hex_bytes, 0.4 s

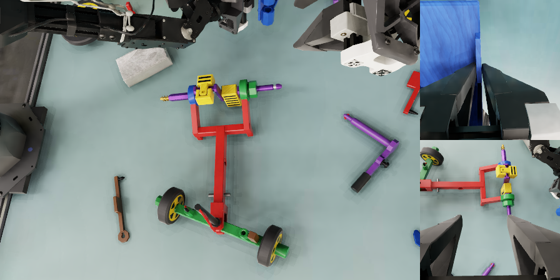R 0 341 254, -70 70 15, 9 -12 99, 39. L -76 603 573, 59 29 76, 20 -96 21, 4. Camera 707, -25 89 37, 96 27 0

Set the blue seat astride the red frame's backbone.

8A87BC9F56EC72D5E49146DA9D66C97EB642A02FFF
